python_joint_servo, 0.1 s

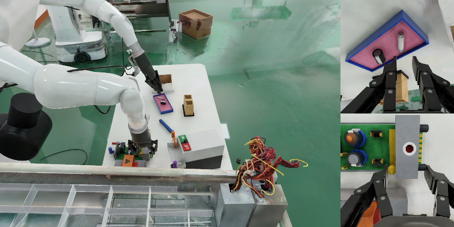R joints 98 -78 -85 32 -89 -67 16, 463 -84 37, 2 26 -97, 100 3 3, 54. L joints -79 34 74 -75 102 36 98, 483 365 62, 46 -16 -87, 33 94 1, 23. Camera 623 -801 876, -5 77 -64, 100 6 -1
right.servo_j([1.709, -1.359, -1.486, 0.566, -1.556, -1.172, 0.282])
right.gripper.move(0.054)
left.servo_j([-1.371, 0.600, 1.290, -1.315, 1.784, 0.629, 1.713])
left.gripper.move(0.023)

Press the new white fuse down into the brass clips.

right.gripper.move(0.042)
left.servo_j([-1.321, 0.595, 1.285, -1.331, 1.820, 0.558, 1.673])
